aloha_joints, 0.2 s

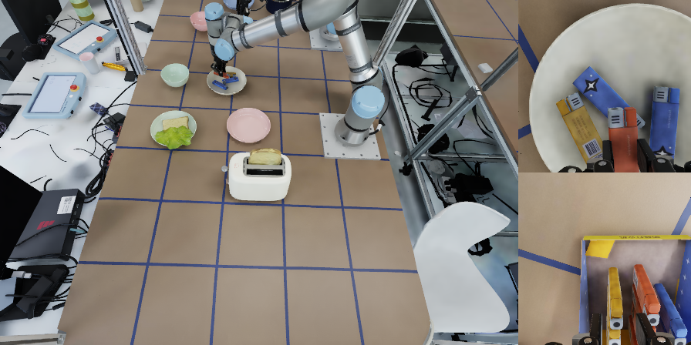R joints 79 -82 124 -146 -82 -210, 536 -302 105, 24 9 -97, -36 93 0, 31. L joints -106 -125 -87 -60 88 189, 605 48 56, -4 -3 -100, 42 90 -5, 24. Camera 456 1138 999, -4 -49 -87, -100 -1 5
[-1.851, -2.178, -1.517, -1.039, 1.540, 3.300, 0.28, 1.386, -1.423, 2.158, -2.543, -1.433, -3.673, 0.35]

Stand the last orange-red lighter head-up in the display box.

[-1.837, -2.145, -1.530, -1.039, 1.485, 3.160, 0.00, 1.397, -1.454, 2.140, -2.494, -1.394, -3.626, 0.38]
